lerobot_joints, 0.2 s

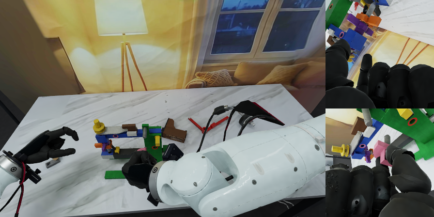R joints -5 -55 -21 -133 -89 -17 39, 340 49 249, 66 -9 -74, -4 -100 9, 11, tips 21 -135 196, 28 -138 192, -1 -111 118, 8 -116 107, 22 -114 97. L joints -133 7 177 -93 0 -33 40, 419 282 220, 5 -96 -27, 100 3 6, 29, tips -14 137 198, -4 163 191, -10 125 107, -2 127 93, 8 125 80. Camera 77 -4 704, 72 -1 -70, -4 -100 -2
{"right_j1.pos": -4.9, "right_j2.pos": -55.3, "right_j3.pos": -20.6, "right_j4.pos": -132.7, "right_j5.pos": -88.9, "right_j6.pos": -17.3, "right_j7.pos": 38.6, "right_grip.pos": 12, "right_thumb_x.pos": 20.9, "right_thumb_y.pos": -135.3, "right_thumb_z.pos": 196.4, "right_index_x.pos": 27.9, "right_index_y.pos": -138.4, "right_index_z.pos": 192.1, "right_middle_x.pos": -0.9, "right_middle_y.pos": -111.5, "right_middle_z.pos": 118.3, "right_ring_x.pos": 7.6, "right_ring_y.pos": -115.8, "right_ring_z.pos": 107.2, "right_little_x.pos": 22.1, "right_little_y.pos": -113.6, "right_little_z.pos": 96.5, "left_j1.pos": -132.6, "left_j2.pos": 6.9, "left_j3.pos": 177.4, "left_j4.pos": -93.2, "left_j5.pos": -0.2, "left_j6.pos": -32.9, "left_j7.pos": 39.9, "left_grip.pos": 32, "left_thumb_x.pos": -14.4, "left_thumb_y.pos": 136.8, "left_thumb_z.pos": 198.2, "left_index_x.pos": -4.2, "left_index_y.pos": 163.5, "left_index_z.pos": 190.8, "left_middle_x.pos": -10.5, "left_middle_y.pos": 125.1, "left_middle_z.pos": 107.2, "left_ring_x.pos": -1.6, "left_ring_y.pos": 126.9, "left_ring_z.pos": 92.6, "left_little_x.pos": 8.3, "left_little_y.pos": 124.8, "left_little_z.pos": 80.4}

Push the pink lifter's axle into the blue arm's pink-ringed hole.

{"right_j1.pos": -2.5, "right_j2.pos": -57.0, "right_j3.pos": -22.1, "right_j4.pos": -130.4, "right_j5.pos": -95.8, "right_j6.pos": -18.2, "right_j7.pos": 30.8, "right_grip.pos": 0, "right_thumb_x.pos": 20.8, "right_thumb_y.pos": -135.1, "right_thumb_z.pos": 196.6, "right_index_x.pos": 27.9, "right_index_y.pos": -138.5, "right_index_z.pos": 192.2, "right_middle_x.pos": -0.9, "right_middle_y.pos": -111.5, "right_middle_z.pos": 118.3, "right_ring_x.pos": 7.7, "right_ring_y.pos": -115.8, "right_ring_z.pos": 107.2, "right_little_x.pos": 22.1, "right_little_y.pos": -113.6, "right_little_z.pos": 96.5, "left_j1.pos": -132.6, "left_j2.pos": 6.9, "left_j3.pos": 177.4, "left_j4.pos": -93.2, "left_j5.pos": -0.2, "left_j6.pos": -32.9, "left_j7.pos": 39.9, "left_grip.pos": 35, "left_thumb_x.pos": -13.7, "left_thumb_y.pos": 137.3, "left_thumb_z.pos": 197.9, "left_index_x.pos": -3.7, "left_index_y.pos": 162.8, "left_index_z.pos": 190.3, "left_middle_x.pos": -10.5, "left_middle_y.pos": 125.1, "left_middle_z.pos": 107.2, "left_ring_x.pos": -1.7, "left_ring_y.pos": 126.9, "left_ring_z.pos": 92.6, "left_little_x.pos": 8.3, "left_little_y.pos": 124.8, "left_little_z.pos": 80.3}
